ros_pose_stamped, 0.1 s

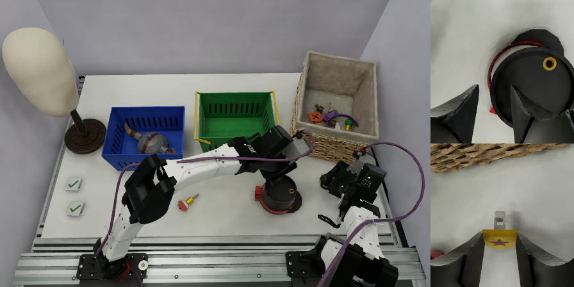R 251 -368 57, 80 -2 -60, -29 -89 -36, 33. L 254 -191 101, 24 -62 -75, -94 -35 -1, 34. Camera -162 3 941, 53 0 -85, -1 -100 0
right_pose: {position: {x: 0.2512, y: -0.3680, z: 0.0572}, orientation: {x: -0.867, y: 0.215, z: -0.439, w: 0.096}}
right_gripper: {position: 0.0334}
left_pose: {position: {x: 0.2544, y: -0.1912, z: 0.1015}, orientation: {x: 0.769, y: -0.533, z: 0.292, w: 0.198}}
left_gripper: {position: 0.0342}

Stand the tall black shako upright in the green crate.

right_pose: {position: {x: 0.2563, y: -0.3700, z: 0.0645}, orientation: {x: -0.864, y: 0.213, z: -0.446, w: 0.095}}
right_gripper: {position: 0.0004}
left_pose: {position: {x: 0.2539, y: -0.1896, z: 0.0914}, orientation: {x: 0.771, y: -0.532, z: 0.289, w: 0.199}}
left_gripper: {position: 0.0319}
